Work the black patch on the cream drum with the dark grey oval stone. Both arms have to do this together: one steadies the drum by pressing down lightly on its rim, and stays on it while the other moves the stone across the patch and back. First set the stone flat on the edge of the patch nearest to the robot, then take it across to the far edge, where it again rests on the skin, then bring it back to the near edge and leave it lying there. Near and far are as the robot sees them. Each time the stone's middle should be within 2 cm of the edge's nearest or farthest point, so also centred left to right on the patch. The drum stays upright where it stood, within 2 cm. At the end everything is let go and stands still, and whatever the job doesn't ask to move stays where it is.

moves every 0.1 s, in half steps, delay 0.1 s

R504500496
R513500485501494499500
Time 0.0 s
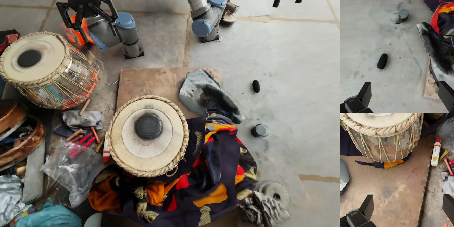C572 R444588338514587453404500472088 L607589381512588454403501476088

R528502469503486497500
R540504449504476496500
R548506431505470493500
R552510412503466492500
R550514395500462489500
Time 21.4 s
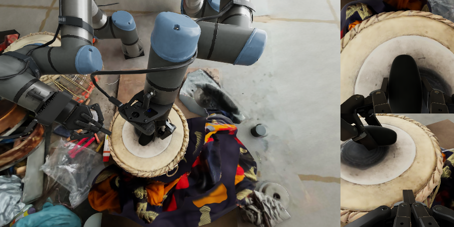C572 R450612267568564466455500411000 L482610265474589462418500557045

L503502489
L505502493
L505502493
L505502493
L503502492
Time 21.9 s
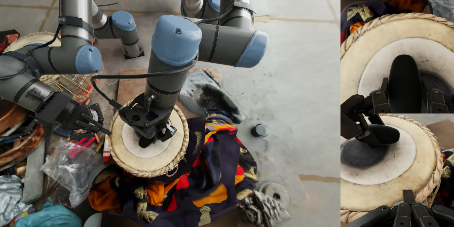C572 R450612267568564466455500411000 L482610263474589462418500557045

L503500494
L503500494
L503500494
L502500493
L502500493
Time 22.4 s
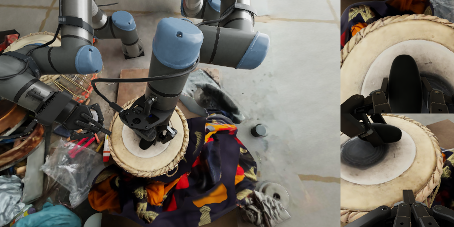C572 R450612267568564466455500411000 L482610262474589462418500557045

L503500494
L503500494
L503500494
L503500494
L502500496
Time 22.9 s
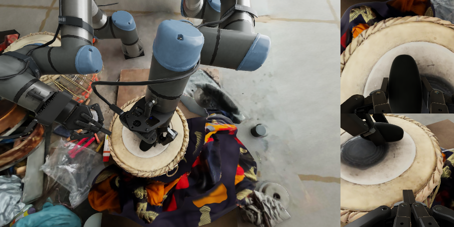C572 R450612267568564466455500411000 L483610261474589462418500557045

hold
hold
L501500499
L500500500
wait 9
L500498503
L498496507
L497496514
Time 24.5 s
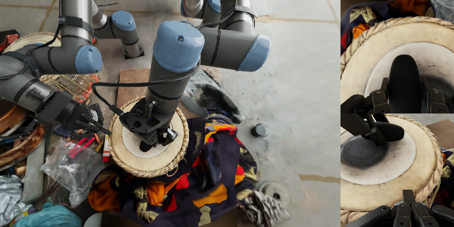C572 R450612267568564466455500411000 L483610261474589462418500557045

L495494518
L493494522
L493494522
L495494524
L493494522
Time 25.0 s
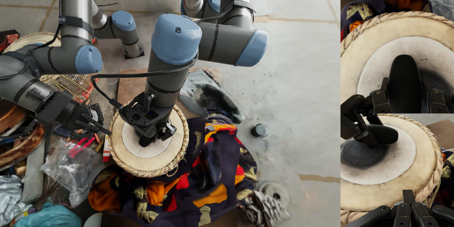C572 R450612267568564466455500411000 L482610265474589463418500557045

L493494522
L493494522
L495494524
L495494524
L493494522
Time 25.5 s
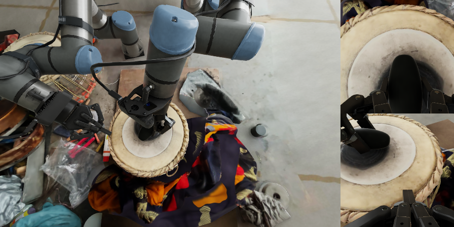C572 R450612267568564466455500411000 L481610270474589463418500557045

L493494522
L493494522
L493494522
L495494521
L493496520
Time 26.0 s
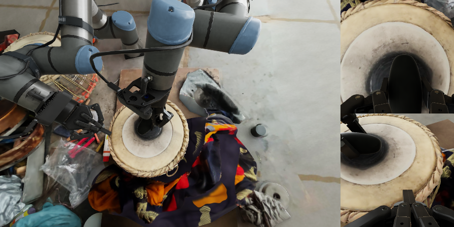C572 R450612267568564466455500411000 L480610275474589463418500557045

L495496518
L495496515
L497496514
L497496511
L495496510
